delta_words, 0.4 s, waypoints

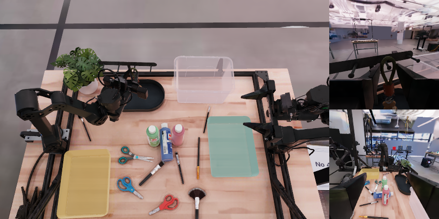R 231 659 302, -100 4 4, 4 -4 100, 80. L -140 836 552, 34 1 94, 94 1 -34, 32. Camera 1023, -1 91 42, 100 1 0

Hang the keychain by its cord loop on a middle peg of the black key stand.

R right 0 tipaway 0 L down 8 away 8 tipaway 0 close 32
